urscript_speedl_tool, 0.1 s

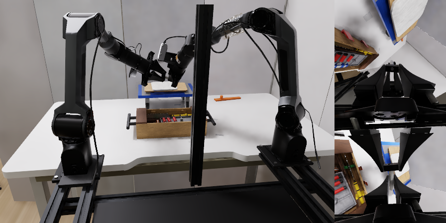R 15 293 1016, -32 71 62, 16 -61 78, 10. L -21 284 1016, 81 53 25, 15 -61 78, 32. Camera 475, 0 40 92, 100 0 0

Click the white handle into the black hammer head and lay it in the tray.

speedl(in_tool([-0.010, 0.005, 0.000, 0.00, 0.00, 0.00]), a=5) # right
rq_move(255) # right
speedl(in_tool([-0.002, 0.005, 0.024, 0.00, 0.00, 0.00]), a=5) # left
rq_move(255) # left
